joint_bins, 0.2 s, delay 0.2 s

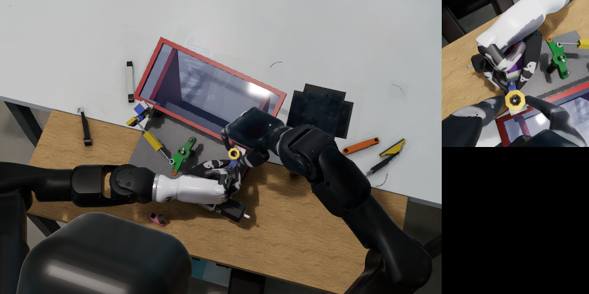R joints -74 -37 51 1 -4 1 46, 449 -20 223, -12 24 -96, 47 87 15, 21, tips 1 90 168, 1 135 181, -12 97 120, -32 101 120, -51 103 119. L joints -54 37 -71 -9 121 4 10, 457 -19 147, 94 -32 -10, -33 -95 -3, 12, tips -13 112 155, -13 153 160, 5 116 106, 20 117 104, 41 119 105. Camera -16 -147 1315, 39 13 -91, 31 -95 0

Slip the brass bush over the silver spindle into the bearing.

129 129 129 130 127 126 127 0 128 128 128 128 128 128 128 128 128 128 128 128 128 128 128 128 128 128 128 128 128 128 0 128 128 128 128 128 128 128 128 128 128 128 128 128 128 128
